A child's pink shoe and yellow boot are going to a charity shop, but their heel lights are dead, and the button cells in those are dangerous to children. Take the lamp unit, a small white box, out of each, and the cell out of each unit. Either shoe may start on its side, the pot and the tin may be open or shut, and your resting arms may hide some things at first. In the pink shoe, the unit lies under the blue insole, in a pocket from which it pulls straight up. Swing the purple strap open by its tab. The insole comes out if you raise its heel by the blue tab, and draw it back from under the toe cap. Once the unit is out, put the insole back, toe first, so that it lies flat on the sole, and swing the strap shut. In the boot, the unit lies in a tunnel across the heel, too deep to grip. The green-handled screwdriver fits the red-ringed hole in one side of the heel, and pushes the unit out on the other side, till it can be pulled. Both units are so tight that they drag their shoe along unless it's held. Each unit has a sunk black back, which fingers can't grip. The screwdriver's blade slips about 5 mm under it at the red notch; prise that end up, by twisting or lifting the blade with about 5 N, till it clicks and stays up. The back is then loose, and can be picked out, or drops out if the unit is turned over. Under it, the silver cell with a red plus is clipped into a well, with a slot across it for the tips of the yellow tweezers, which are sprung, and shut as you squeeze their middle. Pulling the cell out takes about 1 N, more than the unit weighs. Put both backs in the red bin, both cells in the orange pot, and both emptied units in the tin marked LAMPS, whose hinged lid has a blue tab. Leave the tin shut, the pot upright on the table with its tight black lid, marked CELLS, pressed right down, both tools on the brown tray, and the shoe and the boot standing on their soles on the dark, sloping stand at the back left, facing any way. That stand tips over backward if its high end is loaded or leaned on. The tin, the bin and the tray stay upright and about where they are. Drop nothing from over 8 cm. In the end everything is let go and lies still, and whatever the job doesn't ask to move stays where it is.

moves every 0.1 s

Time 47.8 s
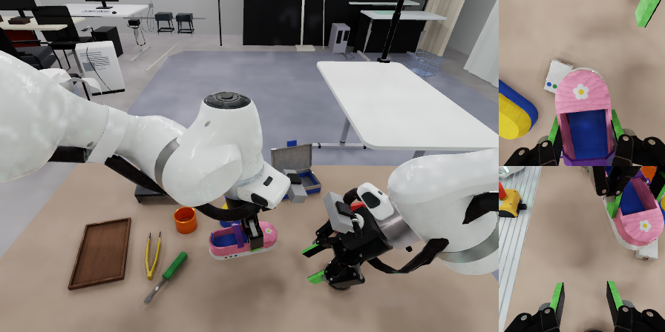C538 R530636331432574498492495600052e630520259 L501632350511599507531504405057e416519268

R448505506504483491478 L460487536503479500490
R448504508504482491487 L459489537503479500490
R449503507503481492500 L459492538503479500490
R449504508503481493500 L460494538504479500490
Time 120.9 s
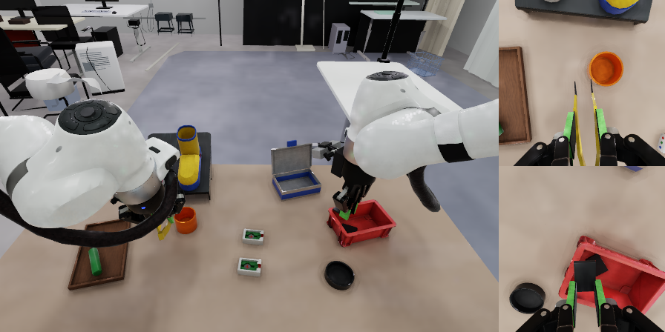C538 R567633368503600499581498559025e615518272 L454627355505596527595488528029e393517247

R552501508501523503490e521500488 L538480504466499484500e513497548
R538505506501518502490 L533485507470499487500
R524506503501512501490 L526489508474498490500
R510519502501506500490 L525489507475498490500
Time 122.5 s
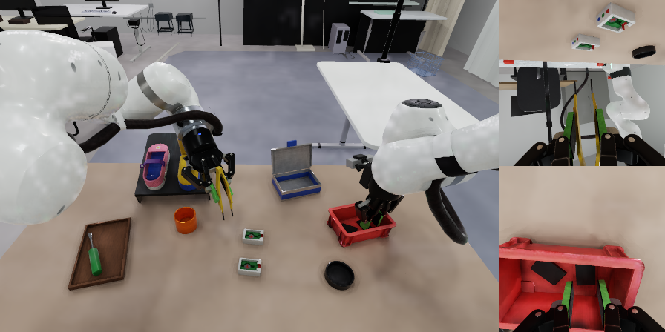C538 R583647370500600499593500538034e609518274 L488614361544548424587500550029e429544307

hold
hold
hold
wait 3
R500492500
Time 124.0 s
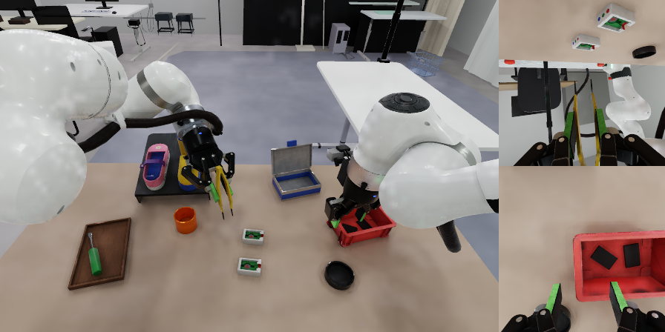C538 R562635363501599516597494525063e622518265 L488614361543549424587500550029e429544307

R450499479514509500505
R449500480514510500500
R448501480514509501500
R448502481515509501500
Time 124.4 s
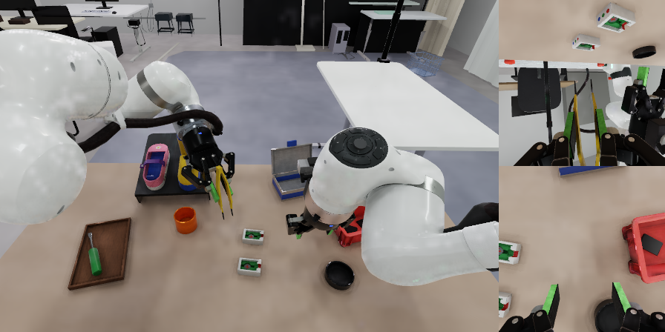C538 R539634353504594535599492511068e614516263 L488614361543549424587500550029e429544307

R449503481515509502500e463498497
R448509481514508502500
R448513482514508503500
R451516484514508503500
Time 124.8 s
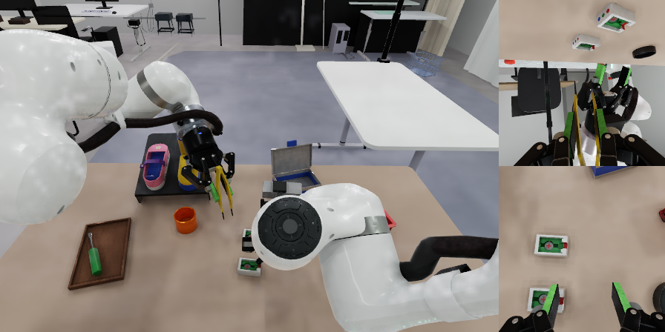C538 R517637345506585553600495497068e598516263 L488614361543549424587500550029e429544307

R454518483513507503500
R468515489508505502500
R480510495505502501500
R494503500
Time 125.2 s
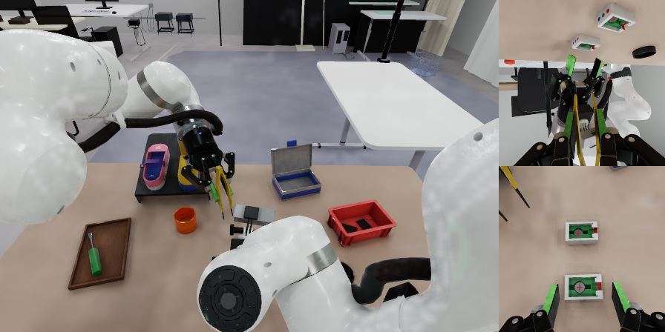C538 R502643340508577563599499489068e584520266 L488614361543549424587500550029e429544307

R499501499
R500502499
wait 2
R500510501
R500518503501500501500
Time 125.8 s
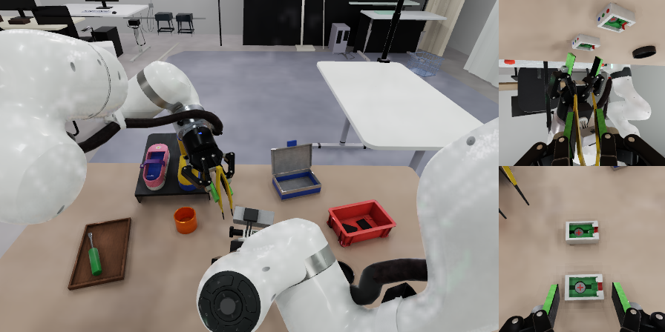C538 R502645340508577564599499489068e583520267 L488614361543549424587500550029e429544307

R499519504
R499514505
R499505504500500500460
R499503502500500500460
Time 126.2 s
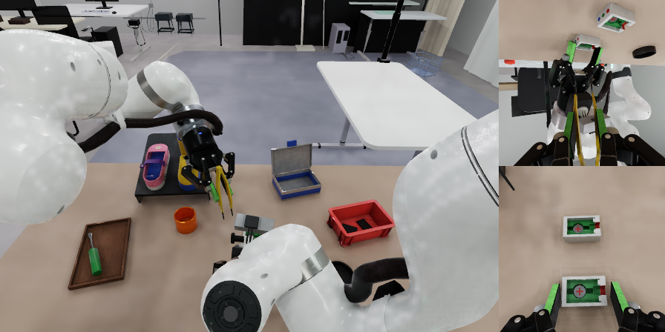C538 R503650341508576564599500489065e579522269 L488614361543549424587500550029e429544307

R499501501500500500460
R500501500500500500460
R500494500500500500460
R500487500499499500460
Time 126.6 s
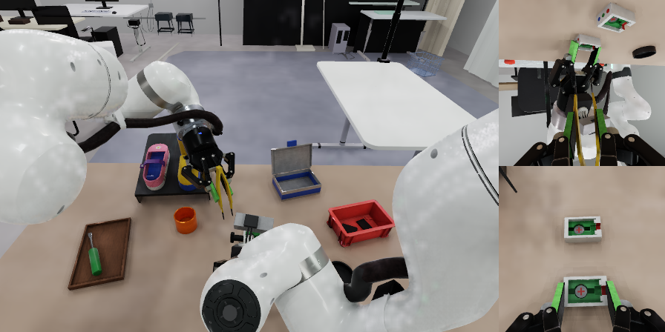C538 R502649341507576564599500489053e580521269 L488614361543549424587500550029e429544307

R500482503498491500460
R502484506497484500490
R505486510497476501490
R504483512498471501490
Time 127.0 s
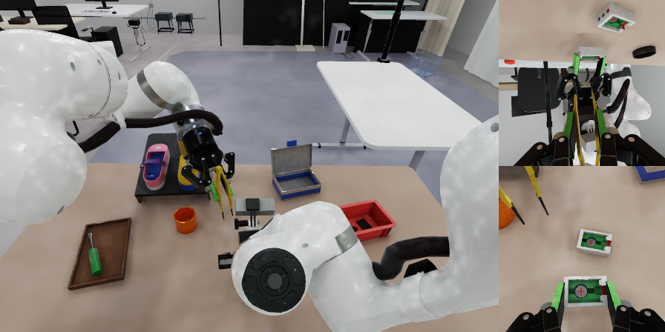C538 R502641344490578561598499517053e589519267 L488614361543549424587500550029e429544307

R503481510500472502490 L507502494
R502483510501474501490 L513504489
R500490506502482501490 L523508482
R501494505501490501490 L526510480
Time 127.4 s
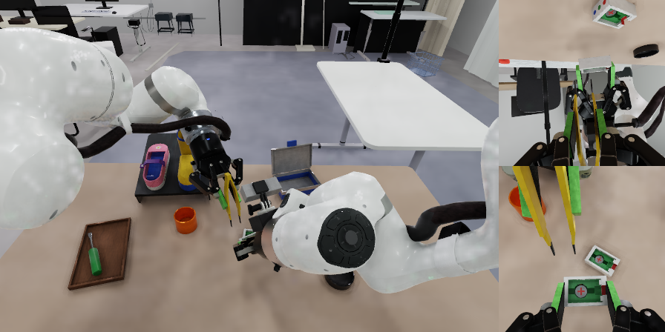C538 R503635348470577556588500548053e596517268 L494616356543549424587501549029e431542305

R499497501501496500490 L523509482
R499498500 L518507487
L508503494
L502501499
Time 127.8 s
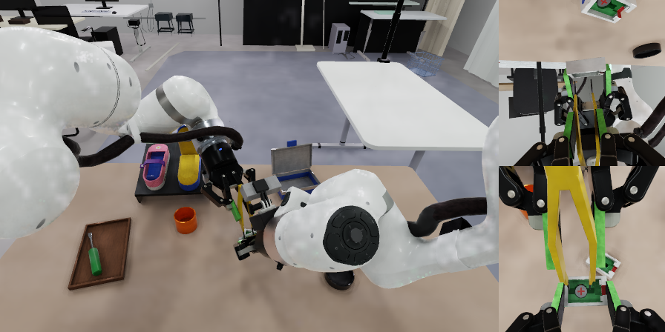C538 R503635348468577556587500549053e596517268 L500618351543549424587501549029e432541302

hold
hold
hold
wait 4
L502505499
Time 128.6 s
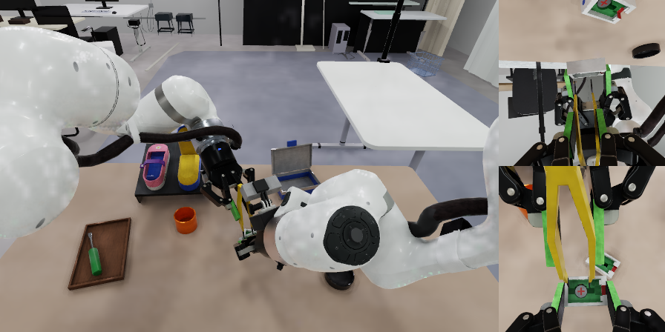C538 R503635348468577556587500549053e596517268 L500618351543549424587500550029e432541302

L503509499500501499500
L503511498
L502510499
L501506499
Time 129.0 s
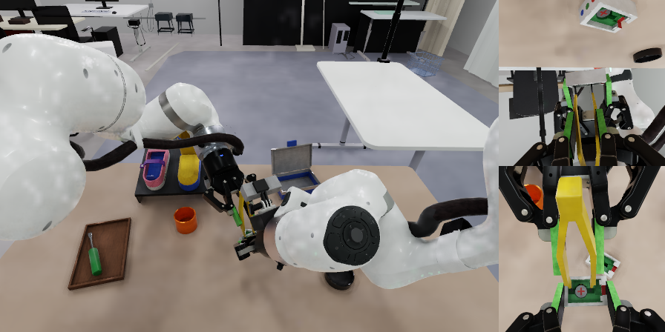C538 R503635348468577556587500549053e596517268 L501622351543548424587500549029e433542302

L501505499
L501504499
hold
L500500500500500500496
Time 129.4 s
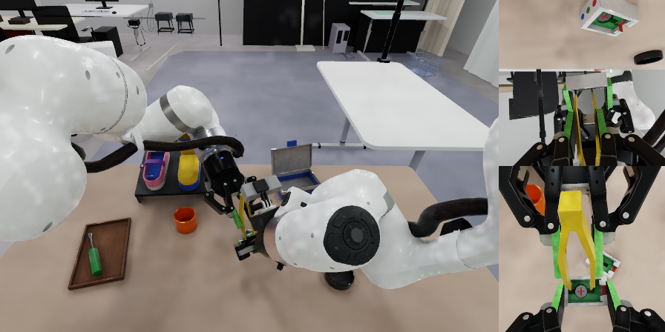C538 R503635348468577556587500549053e596517268 L501623350543548424587500549028e434542302

hold
hold
hold
L500497500
L500495501
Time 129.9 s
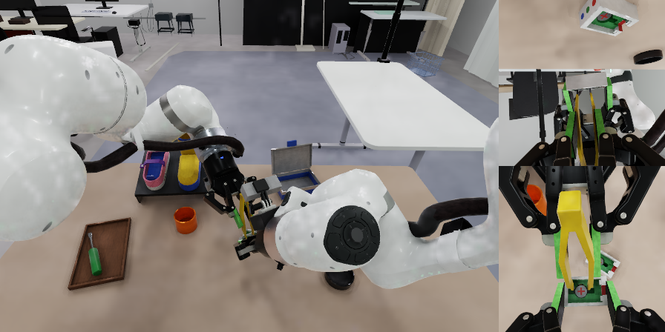C538 R503635348468577556587500549053e596517268 L501623350543549424587499549025e433542302

L499491502
L498489503
L496487505
L495485506
